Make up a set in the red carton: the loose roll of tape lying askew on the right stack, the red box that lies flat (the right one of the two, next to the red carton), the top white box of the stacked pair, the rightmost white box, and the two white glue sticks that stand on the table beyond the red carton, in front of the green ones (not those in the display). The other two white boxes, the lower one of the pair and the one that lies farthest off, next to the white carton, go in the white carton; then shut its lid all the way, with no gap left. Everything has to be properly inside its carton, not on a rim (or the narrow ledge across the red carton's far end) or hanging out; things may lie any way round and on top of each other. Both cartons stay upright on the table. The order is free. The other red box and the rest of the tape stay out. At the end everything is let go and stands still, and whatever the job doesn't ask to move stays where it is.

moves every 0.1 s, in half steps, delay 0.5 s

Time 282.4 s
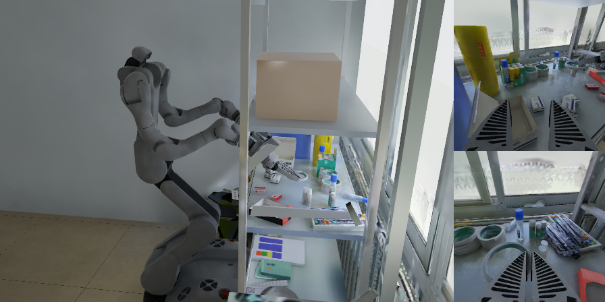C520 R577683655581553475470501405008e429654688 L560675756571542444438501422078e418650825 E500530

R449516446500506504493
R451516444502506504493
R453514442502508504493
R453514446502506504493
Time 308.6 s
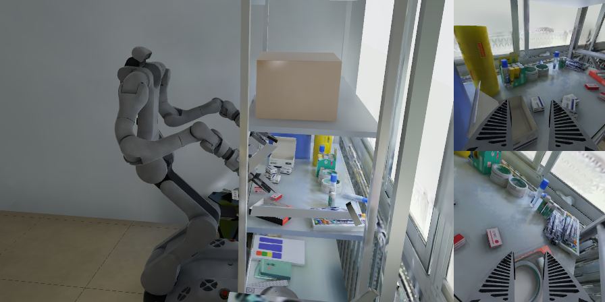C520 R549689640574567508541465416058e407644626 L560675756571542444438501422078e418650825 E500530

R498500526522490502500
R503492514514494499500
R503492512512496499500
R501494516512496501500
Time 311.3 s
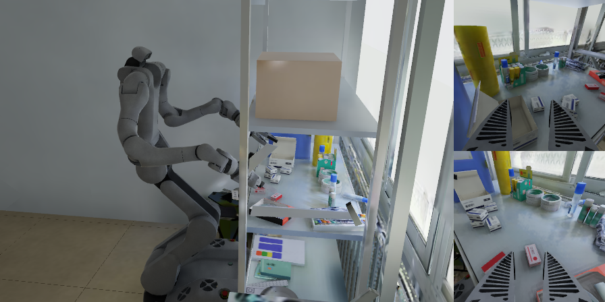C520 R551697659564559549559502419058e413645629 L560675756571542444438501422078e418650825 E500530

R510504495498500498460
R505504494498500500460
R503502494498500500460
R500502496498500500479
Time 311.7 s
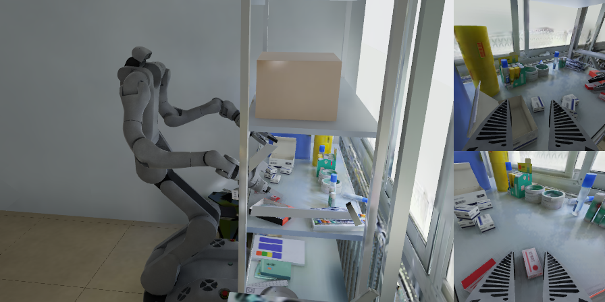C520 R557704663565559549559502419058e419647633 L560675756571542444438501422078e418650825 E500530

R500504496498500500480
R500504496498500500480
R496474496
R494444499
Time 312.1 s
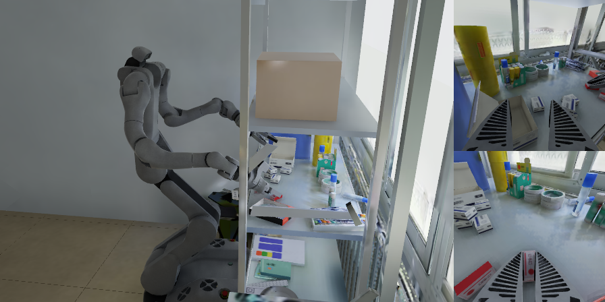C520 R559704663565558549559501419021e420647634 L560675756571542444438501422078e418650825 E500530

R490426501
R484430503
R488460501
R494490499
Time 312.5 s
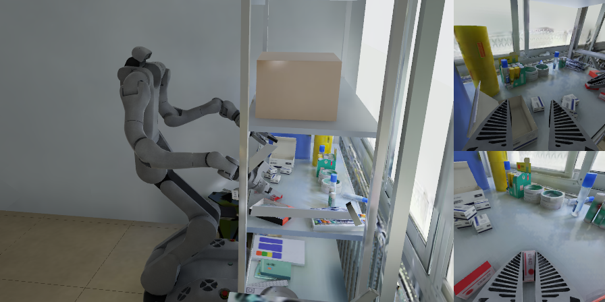C520 R558703663565559548559501419021e420647633 L560675756571542444438501422078e418650825 E500530

R496502500
hold
hold
hold
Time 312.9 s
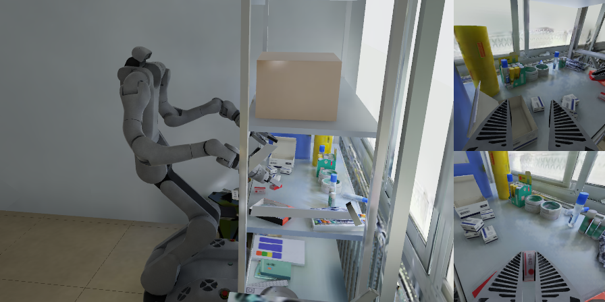C520 R557690663565559548559500419021e419645630 L560675756571542444438501422078e418650825 E500530

hold
hold
hold
R496500480500518498490
R491502463500534498490
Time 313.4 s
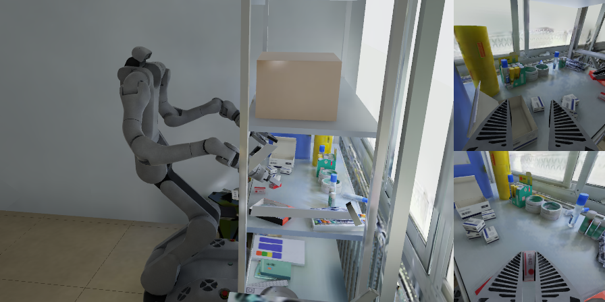C520 R557690663565559548559501419021e418645630 L560675756571542444438501422078e418650825 E500530

R477516470502538500490
R476518472502538500490
R478516472502538500490
R480514472502538500490
R481512469502538500490
R481508467502540498490
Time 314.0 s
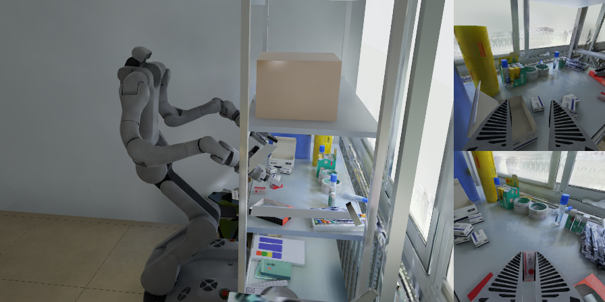C520 R557689655575557534542499409021e412649634 L560675756571542444438501421078e418650825 E500530

R483506463502540498490
R485508463502540498490
R487506461502540498490
R485506465502540496490
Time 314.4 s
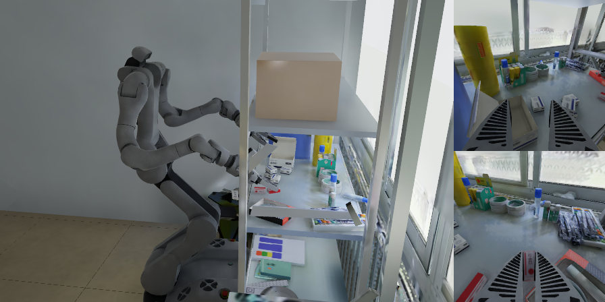C520 R554691648582557512515499401021e405656646 L560675756571542444438501421078e418650825 E500530

R487506467502540496490
R489502467502540496490
R491508467502538496490
R495514468502536496490
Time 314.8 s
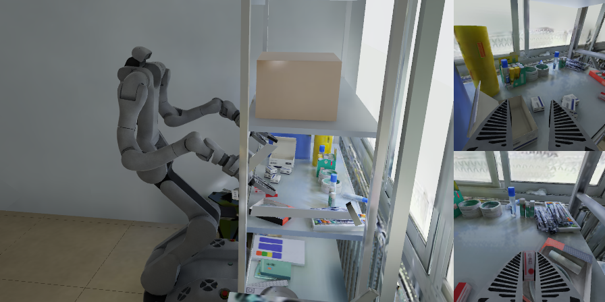C520 R551691638583555488486499401021e403660662 L560675756571542444438501421078e418650825 E500530

R499510482500522498490
R506512498500508498490
R506516500
R504518500
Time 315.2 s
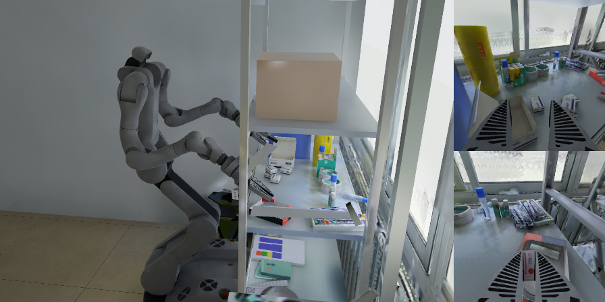C520 R547694630577554465459499409021e404661677 L560675756571542444438501421078e418650825 E500530

R502518502
R502516502
R502514502
R502512502500502500490
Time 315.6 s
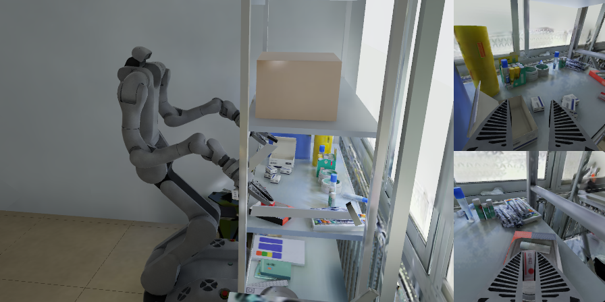C520 R547697627573553458450500413021e405660684 L560675756571542444438501421078e418650825 E500530

R502510502
R504506502
R504504500
R504502502498498498518
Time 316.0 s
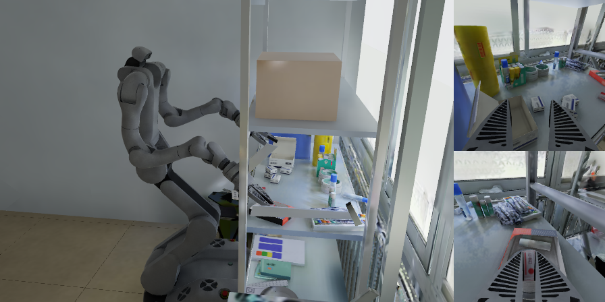C520 R547700627573553458450500414021e404660684 L560675756571542444438501421078e418650825 E500530

R504498502498498498518
R502498502498500500517
hold
hold
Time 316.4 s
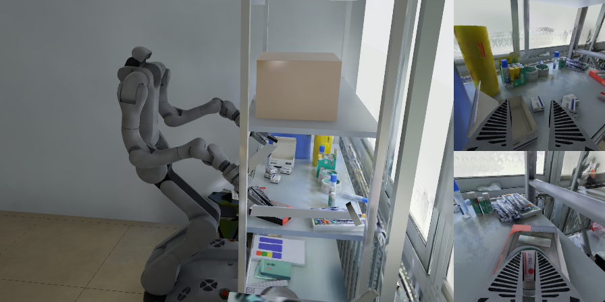C520 R547703627573554457449501414021e404660684 L560675756571542444438501421078e418650825 E500530

hold
R504498500
hold
hold
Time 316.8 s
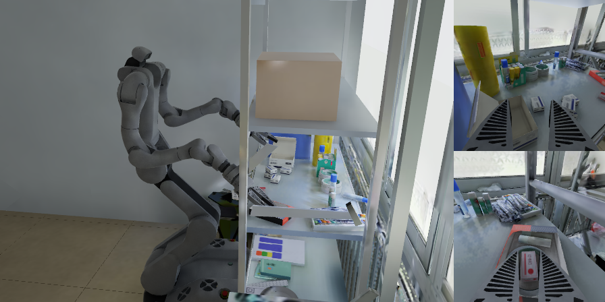C520 R547703627573553457449500414038e404660684 L560675756571542444438501421078e418650825 E500530

hold
hold
R496476502
R494454504
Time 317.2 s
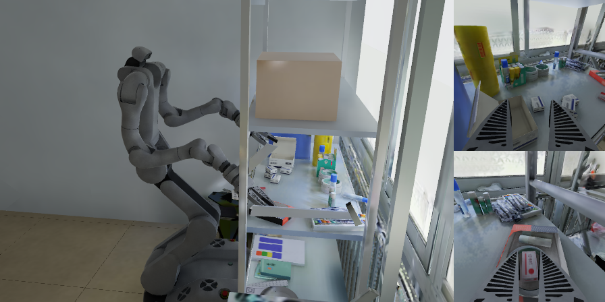C520 R547703627573553457449500414038e404660684 L560675756571542444438501421078e418650825 E500530

R494440504
R495442506
R497462532502490500537
R501480558502482500537
R500494576502476502521
R496498577502476502500
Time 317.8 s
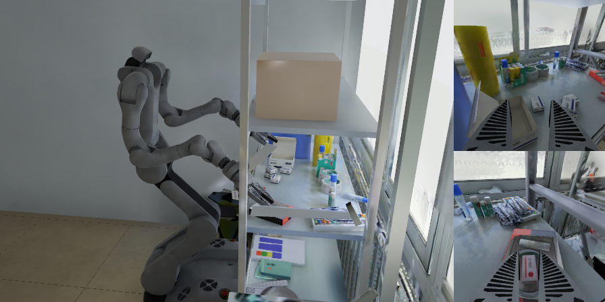C520 R546694628573553457449499414038e404660684 L560675756571542444438501421078e418650825 E500530

R496498575500476502500
R496500575500476504500
R496498575500478504500
R496496575502478502500
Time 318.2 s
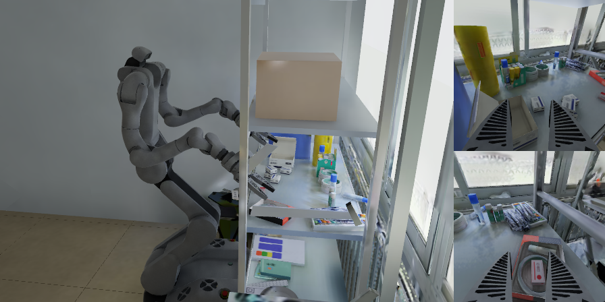C520 R547689637577553464458500409074e404660684 L560675756571542444438501421078e418650825 E500530

R496496577502476502500
R496498575500476504500
R496498577500476504500
R500492576502476502500
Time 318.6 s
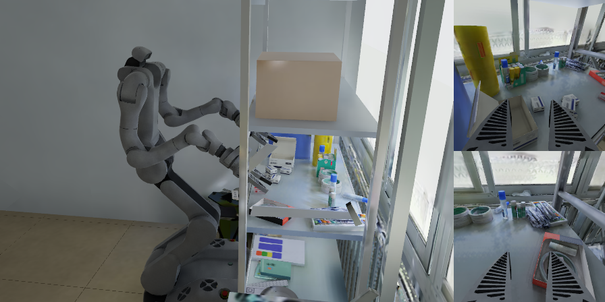C520 R547688651581554476472499404074e401661680 L560675756571542444438501421078e418650825 E500530

R502490576502476500500
R502488574500476500500
R500490574500476502500
R500488574500478502500
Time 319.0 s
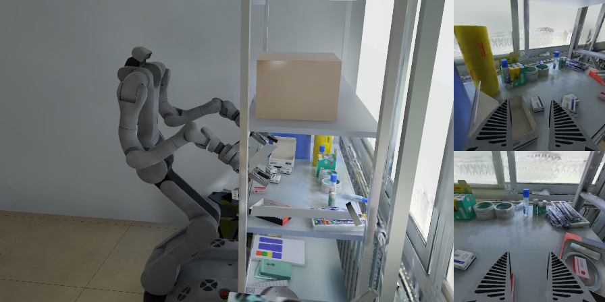C520 R546688666582556489488499401074e400661677 L560675756571542444438501421078e418650825 E500530

R500488576502478502500e523498466
R500488576502476502500e525498462
R503490564498478500500
R502492572500476502500
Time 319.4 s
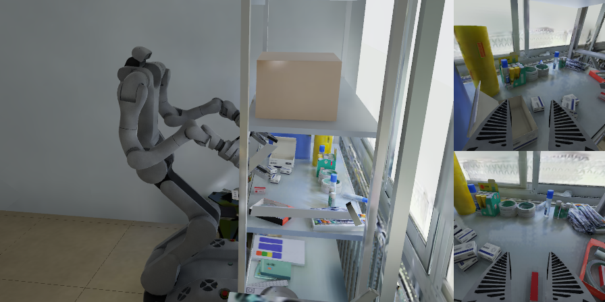C520 R546686681582557503504499400074e402661673 L560675756571542444438501421078e418650825 E500530

R500496544500486502500
R499494536500488502500
R498496546500486502500e522494474
R498496548500484502500e524492470
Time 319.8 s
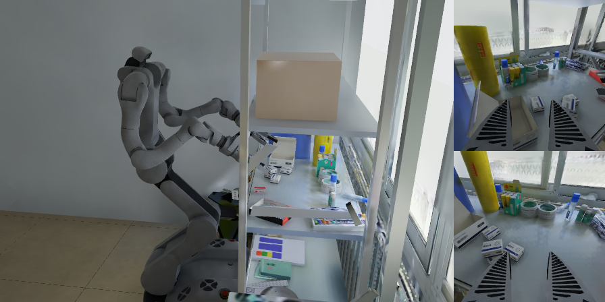C520 R546684696580557516519499402074e406661668 L560675756571542444438501421078e418650825 E500530

R504494520500492500500
R502494520502494500500
R498496528502492500500
R498496530502492500500e514494477
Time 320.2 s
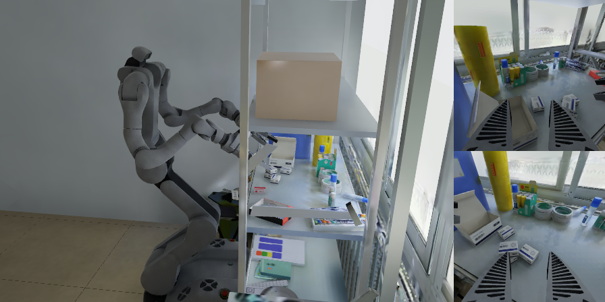C520 R546683706577559525530500405074e410660665 L560675756571542444438501421078e418650825 E500530

R500496522502492500500e516492473
R503496510
R501496516500496500500
R500496520502494502500e514494481
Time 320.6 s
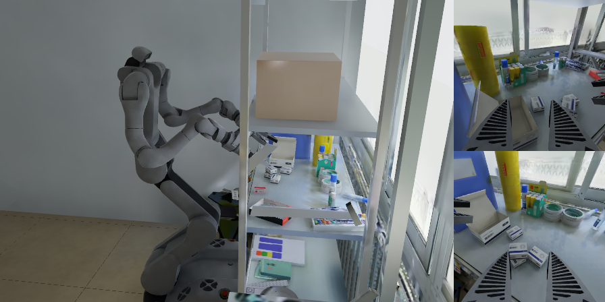C520 R546683710576559528535500406074e413659662 L560675756571542444438501421078e418650825 E500530

R499498516e516492475
R502496506500498500500
R500498504
R500498504
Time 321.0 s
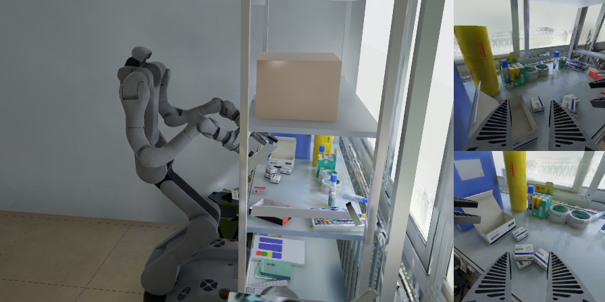C520 R546682714575558531538500408074e415659659 L560675756571542444438501421078e418650825 E500530

R498500504
R499500506
R497500506
R498500504
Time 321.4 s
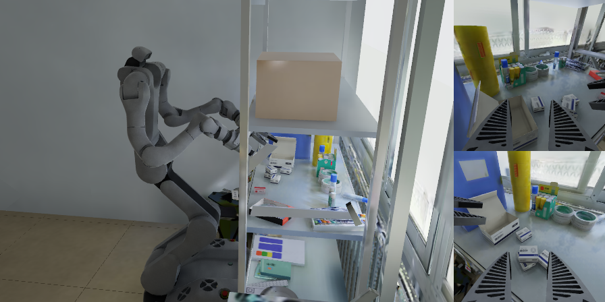C520 R546682715574559532540500408074e417658657 L560675756571542444438501421078e418650825 E500530

hold
hold
hold
R519516508
R537534515
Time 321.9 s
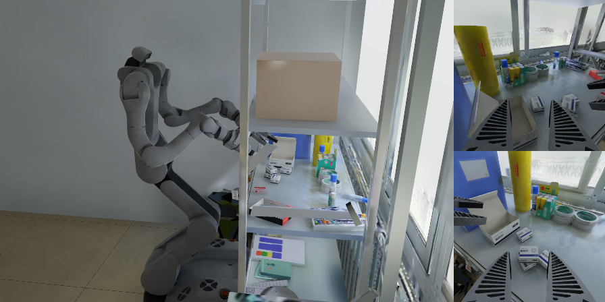C520 R546682716574559533540501409074e418658657 L560675756571542444438501421078e418650825 E500530

R549540514
R551538512
R547538512e526492498
R541538511e522492498
R528524502
R516510499
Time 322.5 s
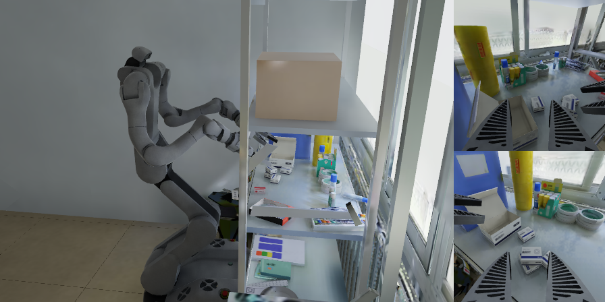C520 R551688719573559534541501409074e420657657 L560675756571542444438501421078e418650825 E500530

R508500499498500498460
R506498500498500498460
R504498498500500498460
R504498496500500498460
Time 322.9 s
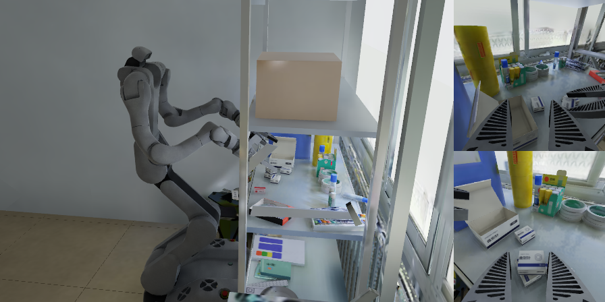C520 R558696722573559533541501409074e424656657 L560675756571542444438501421078e418650825 E500530

R502500496498500500460
R500502496498500500460
R500480498
R498456498
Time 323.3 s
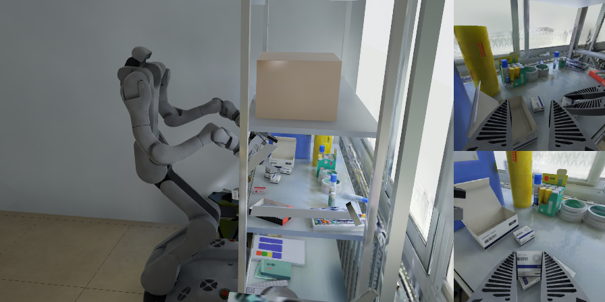C520 R559696722574559534541501409048e424656657 L560675756571542444438501421078e418650825 E500530

R492442501
R486442505
R490464505
R497484506
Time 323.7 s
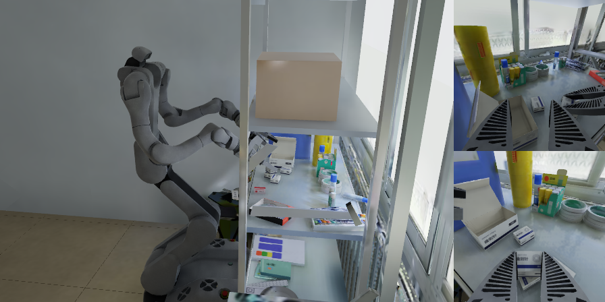C520 R558695722574559533541500409048e425656658 L560675756571542444438501421078e418650825 E500530

R500496502
R500496502
R500496502
R500496502
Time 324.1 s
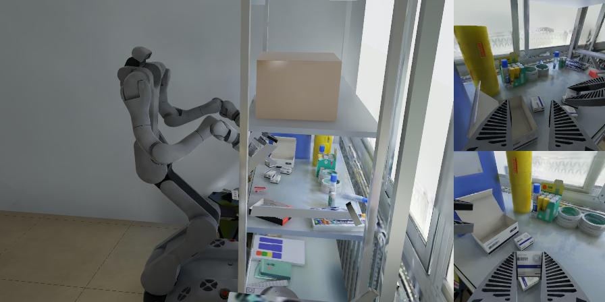C520 R557686722574559533541500409048e426656658 L560675756571542444438501421078e418650825 E500530

hold
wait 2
R500500470500508500490
R497502440500518500490
R490514431500522502490
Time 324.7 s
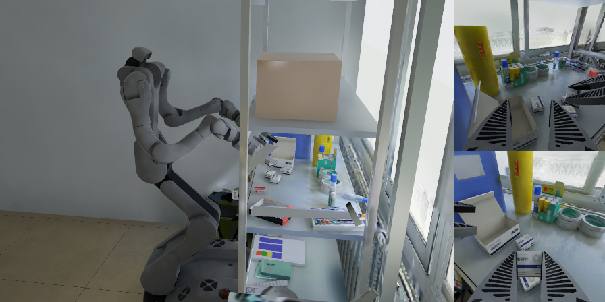C520 R557686722574559533541500409048e426656659 L560675756571542444438501421078e418650825 E500530

R487518437500520502490
R489516435500520502490e469508493
R488514433500520502490e471506492
R494510426500522500490
R492512430502522500490
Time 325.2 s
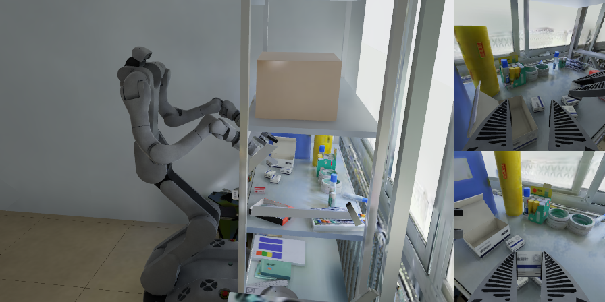C520 R558684712577558525531500405048e424656659 L560675756571542444438501421078e418650825 E500530

R491512435502520502490
R490512433500520502490
R490512433500522502490
R490514433500522500490e480504500
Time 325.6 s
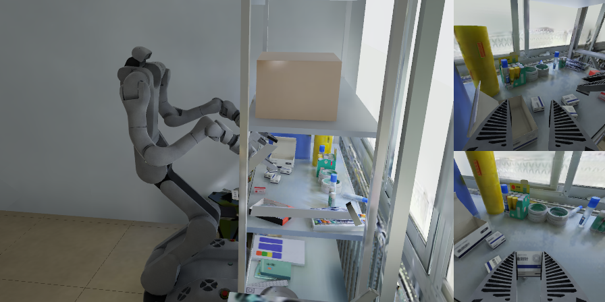C520 R557686697580559513516499401048e419658659 L560675756571542444438501421078e418650825 E500530

R492512432502522500490e482502498
R494512426500522500490
R492514428500522502490
R492514428500522502490
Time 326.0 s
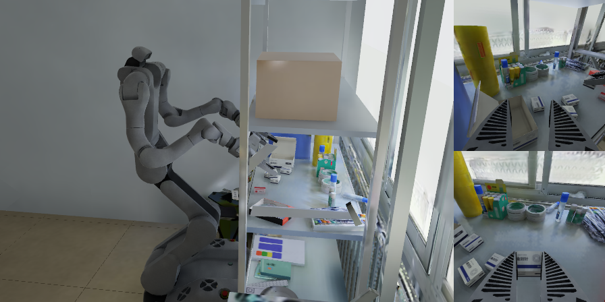C520 R557687682581559501501500400048e415659661 L560675756571542444438501421078e418650825 E500530

R494512428500522500490
R494512428500522500490
R494512424500522500490e501504536
R494512424500522500490e503502542
